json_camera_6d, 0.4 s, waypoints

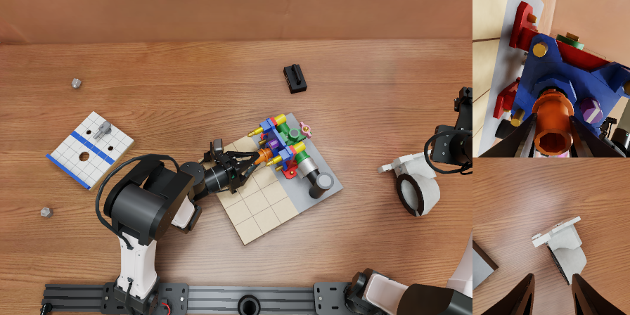R 418 -20 679, 17 -3 98, 97 18 -16, 33. L 47 4 843, 87 -42 24, -10 -64 -76, 26. Camera 888, 0 -36 -93
{"right": {"position": [0.418, -0.020, 0.679], "rotation": [0.168, -0.984, -0.056, 0.971, 0.175, -0.164], "gripper": 0.033}, "left": {"position": [0.047, 0.004, 0.843], "rotation": [-0.474, -0.642, 0.603, -0.104, -0.639, -0.762], "gripper": 0.026}}

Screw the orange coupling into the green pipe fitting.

{"right": {"position": [0.418, -0.020, 0.679], "rotation": [0.168, -0.984, -0.055, 0.971, 0.175, -0.165], "gripper": 0.034}, "left": {"position": [0.049, 0.003, 0.845], "rotation": [-0.475, -0.629, 0.615, -0.107, -0.652, -0.750], "gripper": 0.000}}
